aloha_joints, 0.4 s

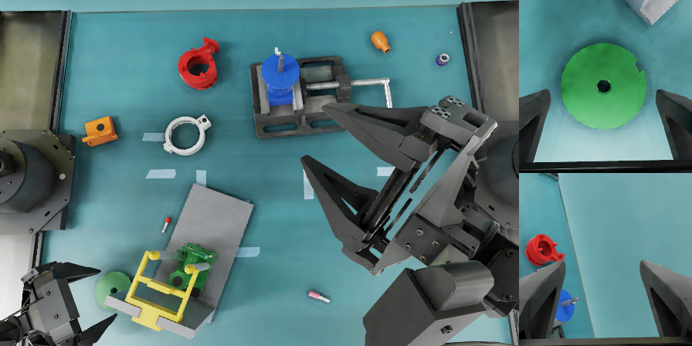R joints 33 -6 11 -75 77 37, -43 -49 375, 65 71 -26, 58 -24 78, 53. L joints -72 3 47 40 51 -128, -207 291 33, 22 -45 -87, -90 -44 0, 77. Camera -142 2 673, 23 2 -97, -1 -100 -2
[-1.256, 0.054, 0.827, 0.700, 0.892, -2.231, 0.99, 0.584, -0.113, 0.192, -1.306, 1.343, 0.638, 0.69]

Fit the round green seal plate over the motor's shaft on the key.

[-1.238, 0.088, 0.839, 0.736, 0.848, -2.259, 1.00, 0.584, -0.113, 0.192, -1.306, 1.343, 0.638, 0.70]
